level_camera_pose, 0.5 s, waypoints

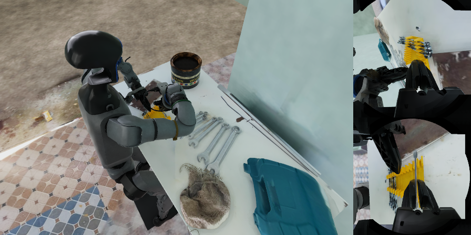R -70 746 645, -41 85 32, 84 23 48, 5. L -125 754 648, 50 54 -68, -21 83 51, 0. Camera 783, 0 78 62, 100 0 0
R482687411459585532584523548005 L469689412550554432479583551000

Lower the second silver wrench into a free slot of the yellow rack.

R482687411457585531584524549000 L469689412550555433479583552000
